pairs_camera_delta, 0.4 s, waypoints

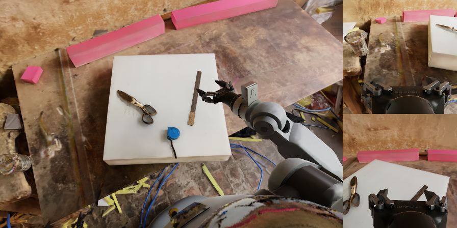R 137 -113 838, -47 -44 76, 87 -40 30, 87. L -356 345 718, -20 -45 87, 96 -25 9, 102. Camera 946, 0 -45 -89

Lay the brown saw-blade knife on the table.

R: position x=-17 y=+18 z=+28 rotation rx=-10.8 ry=+10.0 rz=+10.9 grip=-17
